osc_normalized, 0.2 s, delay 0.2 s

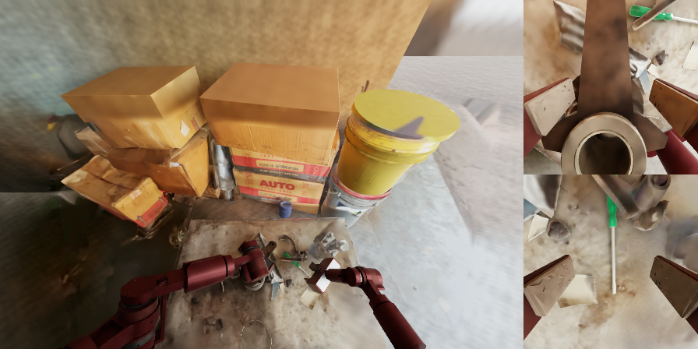R 431 -237 77, 24 23 -94, 70 -71 0, 74. L 454 12 169, 10 -9 -99, -61 -79 1, 74. Base. Camera 228 -1 1014, 66 0 -75, -1 -100 0

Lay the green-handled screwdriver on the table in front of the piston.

[0.000, 0.000, 0.000, 0.000, 0.000, 0.000, -1.00, -0.071, 0.098, 0.253, 0.000, 0.002, -0.002, -1.00, 0.000, -0.001, -0.001]
